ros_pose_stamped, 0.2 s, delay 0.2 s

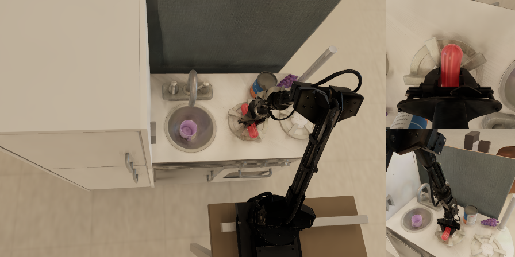R 284 -32 35, -1 0 -100, -20 98 1, 25. Camera 3 250 850, 31 -12 -94, -5 -99 11
pose: {position: {x: 0.2844, y: -0.0325, z: 0.0354}, orientation: {x: 0.103, y: -0.995, z: -0.003, w: 0.006}}
gripper: {position: 0.0249}

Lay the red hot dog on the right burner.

pose: {position: {x: 0.2835, y: -0.0343, z: 0.0465}, orientation: {x: 0.107, y: -0.994, z: 0.000, w: 0.004}}
gripper: {position: 0.0161}
